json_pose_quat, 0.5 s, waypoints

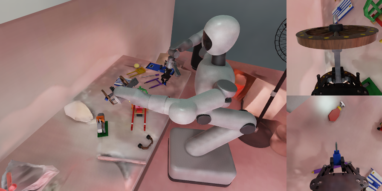R 305 -249 95, 20 25 -95, 77 56 31, 17. L 641 102 245, 41 -72 -56, -60 26 -76, 12. Camera 349 975 1016, 8 -74 -66, -99 -11 0
{"right": {"position": [0.305, -0.249, 0.095], "rotation": [0.033, 0.439, 0.884, 0.159], "gripper": 0.017}, "left": {"position": [0.641, 0.102, 0.245], "rotation": [0.025, -0.392, 0.792, -0.467], "gripper": 0.012}}

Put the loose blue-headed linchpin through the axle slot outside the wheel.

{"right": {"position": [0.330, -0.212, 0.123], "rotation": [0.098, 0.301, 0.930, 0.189], "gripper": 0.000}, "left": {"position": [0.624, 0.073, 0.239], "rotation": [0.040, -0.378, 0.807, -0.452], "gripper": 0.000}}
